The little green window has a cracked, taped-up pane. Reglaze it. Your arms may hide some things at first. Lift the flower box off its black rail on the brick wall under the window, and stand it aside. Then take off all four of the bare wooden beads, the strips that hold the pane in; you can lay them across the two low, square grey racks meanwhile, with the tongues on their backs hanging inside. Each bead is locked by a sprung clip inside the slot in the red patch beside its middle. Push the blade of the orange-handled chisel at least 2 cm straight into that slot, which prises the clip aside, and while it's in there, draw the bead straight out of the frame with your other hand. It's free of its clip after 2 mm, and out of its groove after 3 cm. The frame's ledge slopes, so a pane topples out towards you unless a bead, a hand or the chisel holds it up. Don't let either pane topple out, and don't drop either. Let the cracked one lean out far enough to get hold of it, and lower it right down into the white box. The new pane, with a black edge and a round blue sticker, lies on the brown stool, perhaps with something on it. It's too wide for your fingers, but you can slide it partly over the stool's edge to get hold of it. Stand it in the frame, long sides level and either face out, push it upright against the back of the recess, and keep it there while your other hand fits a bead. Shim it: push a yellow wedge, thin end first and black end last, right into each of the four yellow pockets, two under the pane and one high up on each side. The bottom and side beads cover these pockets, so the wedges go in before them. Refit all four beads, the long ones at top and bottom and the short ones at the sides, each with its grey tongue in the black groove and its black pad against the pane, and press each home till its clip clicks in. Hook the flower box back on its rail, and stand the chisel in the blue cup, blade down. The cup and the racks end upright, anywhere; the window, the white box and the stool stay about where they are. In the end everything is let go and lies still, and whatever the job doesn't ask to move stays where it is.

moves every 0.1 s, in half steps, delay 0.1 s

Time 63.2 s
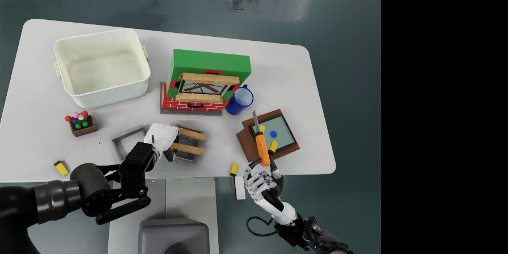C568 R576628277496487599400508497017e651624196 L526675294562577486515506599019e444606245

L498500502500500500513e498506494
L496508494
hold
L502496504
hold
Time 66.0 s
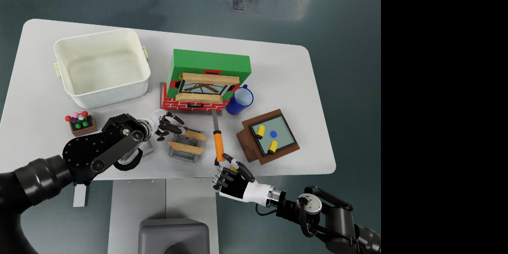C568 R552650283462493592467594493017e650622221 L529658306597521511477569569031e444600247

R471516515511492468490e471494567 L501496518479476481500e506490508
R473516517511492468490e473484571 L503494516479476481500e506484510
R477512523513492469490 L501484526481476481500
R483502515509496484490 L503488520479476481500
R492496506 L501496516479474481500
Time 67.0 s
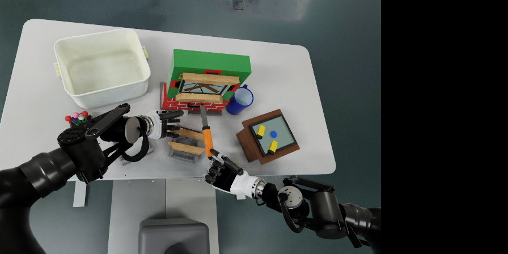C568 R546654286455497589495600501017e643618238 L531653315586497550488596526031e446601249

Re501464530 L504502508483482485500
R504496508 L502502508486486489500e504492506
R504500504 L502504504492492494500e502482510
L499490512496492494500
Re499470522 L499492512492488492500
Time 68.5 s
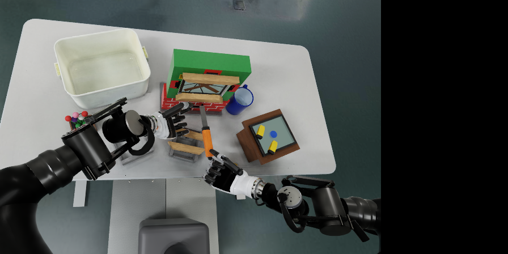C568 R546655286455497589495600501017e643611244 L532653319573495568501600506031e448602250

hold
R500500504 L505498512
R500498508500498500490 L509498524
R500498508 L513498521
R499500514 L509500514
R497502516e491480518 L505500512e511482515
R495500516e491478522 L501500512e509480512
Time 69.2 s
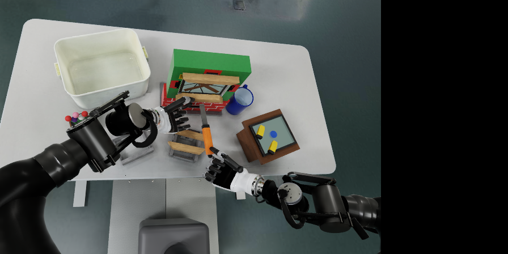C568 R546655288455497589495600501017e642609245 L533653323573496568501600506031e451602252

R495496514 L501490516
R495496512 L504496510
R496500510 L504500506
R496500510 L504500506
R496500508 L502500506
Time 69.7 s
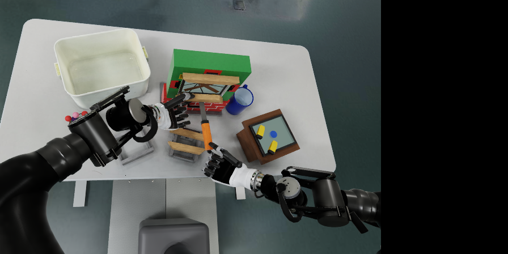C568 R546655291454497589495600501017e641607248 L533653326573495568501600506031e453599254

R498500504e496488510 Le506488506
Re496488510 Le504488506
L502494504
hold
hold
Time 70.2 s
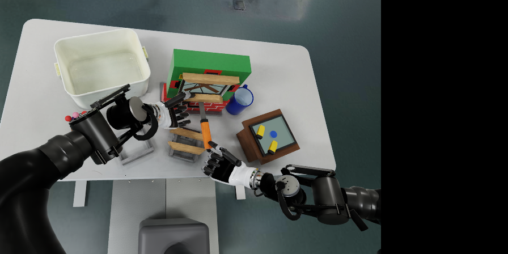C568 R545654292454497589495600501017e640605249 L533652327573495568501600506031e453598255

hold
hold
R498500502 L500502498500502500467
R498500502500498498490 L500500500500502500467
L500498500500500500486
L502498500500500500486
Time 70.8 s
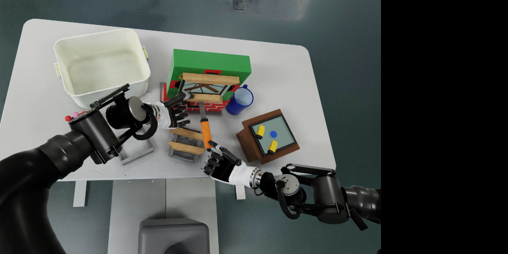C568 R545654293454497589496600501017e640605249 L533653327573495568501600506018e454598255

L502500500500500500486
hold
R498500506
R497500514
R497500518
R495498518
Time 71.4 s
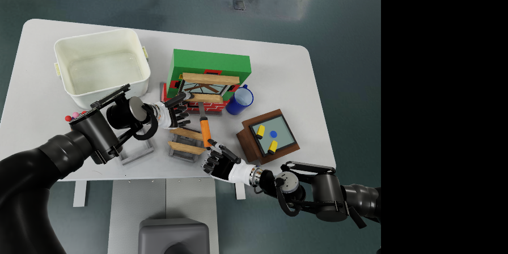C568 R545655294453497588496600501017e640604250 L533653327573495568501600506018e454597255

R495498516 Le502488504
R497500514e491486512 Le502486504
R499500512e493484512
R499498514
R499498514
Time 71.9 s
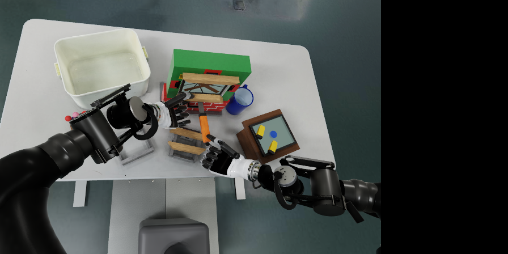C568 R544655297453497588496600501017e638603252 L533653327573495568501600506018e454596256

R497500512
R498500506
hold
hold
hold
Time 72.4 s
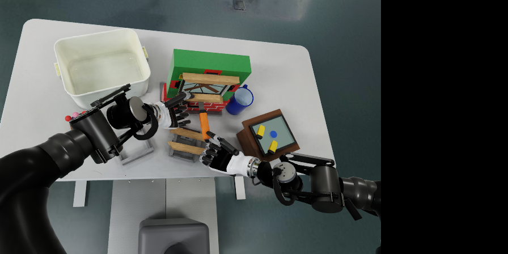C568 R544655299454497589496600501017e637602253 L533653327573495568501600506018e454596256

hold
L500498496
L500498492
L501500488
L501500486
R503500482 L501500476
R506500464 L501500468
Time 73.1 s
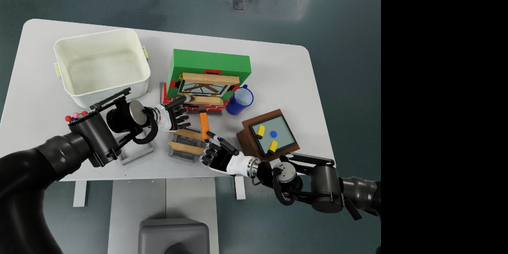C568 R544654299454497589496600501017e638602252 L533653324573495568500600506018e452596255

R510504444 L502500462
R515506435 L502498458
R512506448 L499500468
R510508458 L495504480e492488498
R510510458 L497502486e496486500
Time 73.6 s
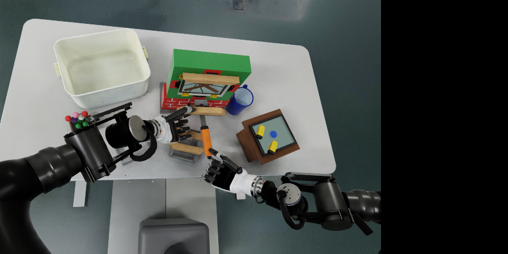C568 R546655286453497588496600501017e641604249 L534653315574495568501600506018e448596252

R505510470 L493494488495492488490
R502504490 L485500483487484475490
L473510479483478473490
L471512479483478473490
L471510481485478473490
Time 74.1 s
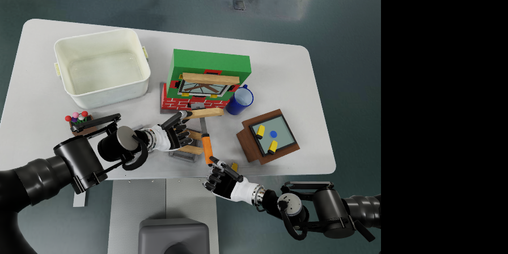C568 R547657282453498588496600501017e642606247 L531652312564489576517598499018e443598247

Re504510490 L471510481485476473490
Re504510490 L471510481483476475490
L469512479483476475490
R503506480 L471510481483476475490
R506510462 L471512479483476475490
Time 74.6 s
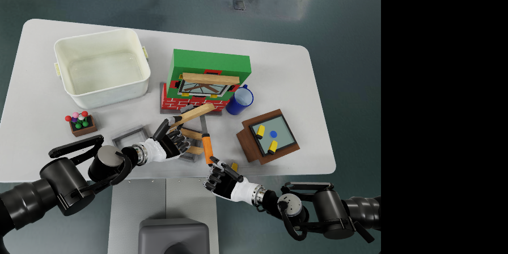C568 R547657281454497588496600501017e643606246 L525652308543487589542590493018e437604238

R505480476498498500490 L475510481487480477490
R500444500496494500490 L479512481487482481490
R499432516500494500490 L483508485489484485490
R497432520502496498490 L485506485489484483490
R495430524502496498490 L483506485489482481490
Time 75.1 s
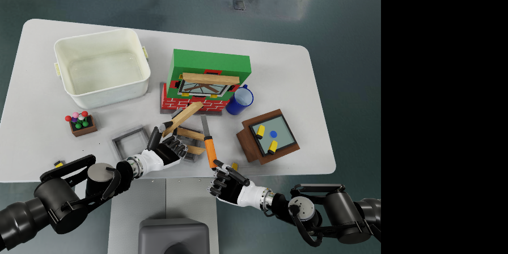C568 R547648278451500587496600498017e645601246 L520653304525491597560580492018e434607232

R493432526 L485508485489484483490
R497432522502496500490 L485508485489484485490
R499428518500494500490e504422508 L485506487489482483490
R501430520502494500490e504418506 L487506487491484484490
R503426526510500500490 L487508487489484483490
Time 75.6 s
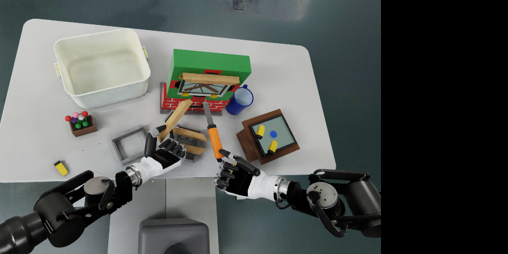C568 R546633282447502585496600495017e646588249 L515654302508498600572569496018e433610226

R507426528510506500490 L485508485487482481490
R505440520510504498490e498450496 L489506487491486486490
R501468512506500498490e496456498 L487508487489482483490
R498486504 L485508487485476477490
R500494504 L487512483483476475490
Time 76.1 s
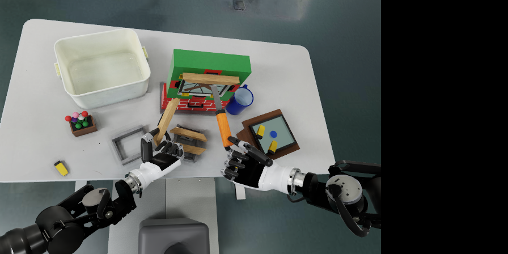C568 R547620286449498586497600500017e645576248 L511654300492507599582557503018e433613222

L485512485483476475490
Re494474500 L485512487485476475490
Re492468500 L487514487485476475490
R500494502 L489514487483476475490
L489512487483476475490
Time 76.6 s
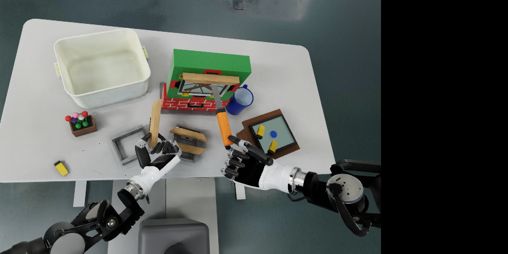C568 R547620286449498586497600501017e645572248 L506657297473525593591538516018e434618216

L488514489483476473490
Re492472500 L490514492485476473490
Re490470500 L490514492485476475490
R498496500 L492514492483476473490
L492514494485478473490
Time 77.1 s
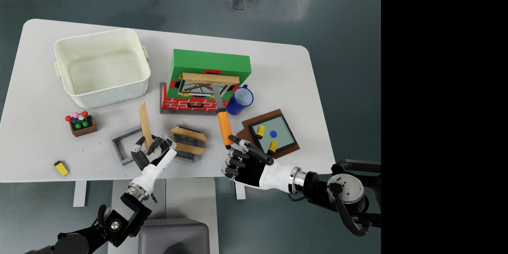C568 R547620287449497586497600501017e644569248 L502660296461545580592521533018e437623211

L492514494485478473490
L490516492485478475490e523530467
L492514492487478475490e528532463
Re492480500 L503532488491488486490
Re492480500 L504536492496498496490
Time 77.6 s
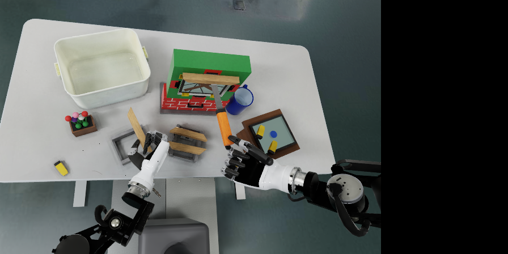C568 R547620286449498586497600500017e644568248 L499664295458562566587506549018e442629205

R500496502 L502534496
L502520498e515512483
L504516498e517514481
L504520496
L502518498
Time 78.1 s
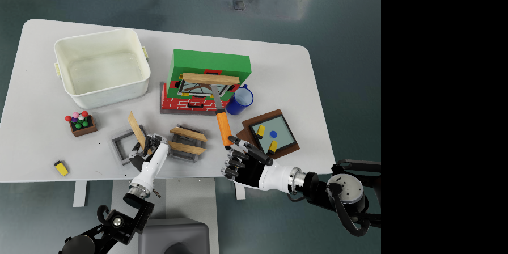C568 R547620286449498586497600501017e643567248 L499670295458563565587506550018e445632202

L502512500
L502512498
L504512498
Re494488500 L504512498
Re494488500 L504510500e513508489
